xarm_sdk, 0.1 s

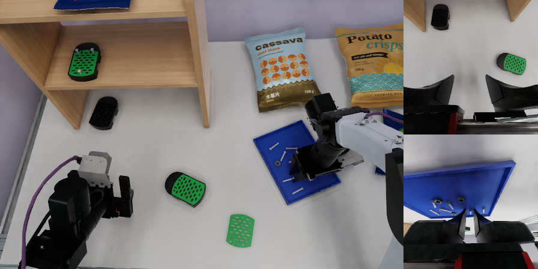R 299 -179 16, -4 10 -99, -95 -31 1, 18. L 234 269 88, 81 -9 -58, -11 -99 0, 82. Camera -14 -12 852, 46 9 -88, 4 -100 -8
right.set_servo_cartesian([298.7, -179.2, 15.5, 179.4, 5.9, -72.1])
right.set_gripper_position(173)
left.set_servo_cartesian([234.4, 269.3, 87.7, 179.9, -54.7, -6.2])
left.set_gripper_position(793)

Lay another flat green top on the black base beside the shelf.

right.set_servo_cartesian([298.2, -178.8, 12.2, 178.7, 6.3, -72.7])
right.set_gripper_position(151)
left.set_servo_cartesian([234.4, 269.3, 87.7, 179.9, -54.6, -6.2])
left.set_gripper_position(795)
